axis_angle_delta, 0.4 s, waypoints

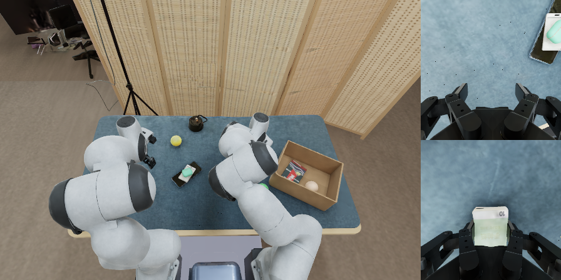R 556 -197 23, 0 -1 -100, -77 64 -1, 47. L 419 352 145, -1 0 -100, -46 -89 0, 78. Camera -136 39 1189, 56 -1 -83, 1 -100 2

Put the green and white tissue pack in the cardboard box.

right position: -3.0 -4.1 14.2; rotation: 0.17 0.81 0.56 0.8; gripper: 0.7
left position: 0.0 0.0 0.0; gripper: 7.8
